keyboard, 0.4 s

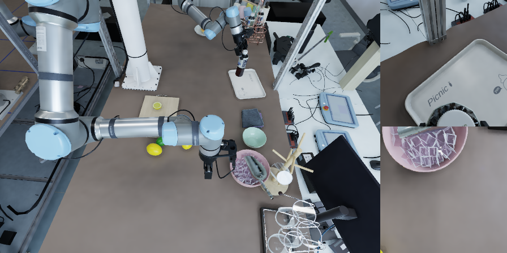R 83 794 340, 3 100 0, -3 0 -100, 88. L 393 851 1199, 41 87 -28, -58 1 -81, 64. Camera 1017, 1 82 57, 100 -1 0

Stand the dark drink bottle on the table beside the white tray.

L> d4 r30 w10 x41
